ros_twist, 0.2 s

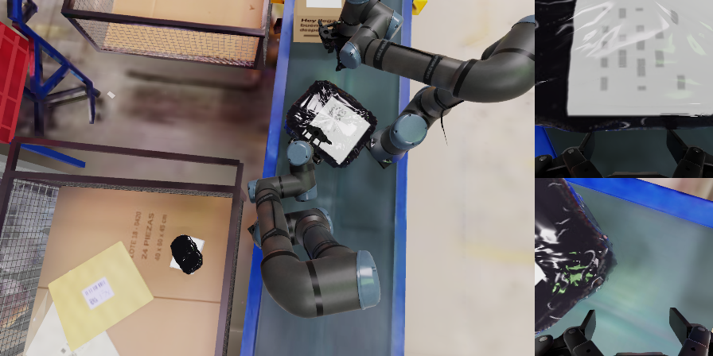R 398 -298 531, -10 15 -98, 93 -34 -14, 88. L 178 -11 456, 9 -35 -93, -96 -28 1, 87. Camera 14 310 1662, 14 -10 -99, -59 -81 0

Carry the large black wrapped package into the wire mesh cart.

right_twist: {linear: {x: -0.142, y: -0.036, z: -0.001}, angular: {x: 0.44, y: -0.08, z: 0.66}}
right_gripper: {position: 0.088}
left_twist: {linear: {x: 0.002, y: 0.000, z: 0.001}, angular: {x: 0.00, y: 0.00, z: 0.00}}
left_gripper: {position: 0.087}
